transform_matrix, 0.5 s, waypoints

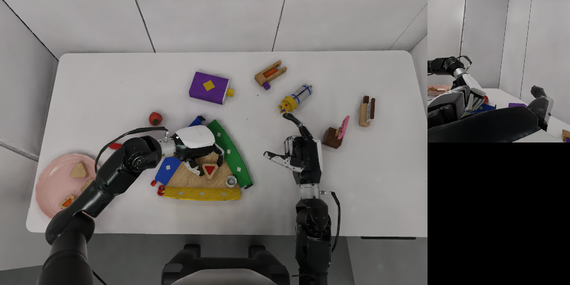R 397 -149 150, 42 86 28, 88 -46 11, 96, tips -15 93 172, -13 213 166, -14 119 104, -35 126 109, -55 129 106. L 350 26 24, -44 -22 -87, 47 -88 -2, 41, tips 3 118 176, 1 182 172, 10 120 106, 31 124 110, 49 127 105. Camera 150 -7 849, 32 2 -95, -2 -100 -3
right matrix: -0.224 0.881 0.418 0.397 -0.200 -0.461 0.864 -0.149 0.954 0.110 0.280 0.150; gripper: 0.096; thumb: -0.015 0.093 0.172; index: -0.013 0.213 0.166; middle: -0.014 0.119 0.104; ring: -0.035 0.126 0.109; little: -0.055 0.129 0.106
left matrix: 0.762 0.474 -0.441 0.350 0.419 -0.880 -0.221 0.026 -0.493 -0.016 -0.870 0.024; gripper: 0.041; thumb: 0.003 0.118 0.176; index: 0.001 0.182 0.172; middle: 0.010 0.120 0.106; ring: 0.031 0.124 0.110; little: 0.049 0.127 0.105

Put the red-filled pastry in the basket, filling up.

right matrix: -0.225 0.880 0.417 0.397 -0.200 -0.461 0.864 -0.149 0.954 0.111 0.280 0.150
left matrix: 0.762 0.475 -0.439 0.350 0.426 -0.880 -0.212 0.028 -0.487 -0.025 -0.873 0.016; gripper: 0.057; thumb: 0.004 0.115 0.176; index: 0.002 0.186 0.172
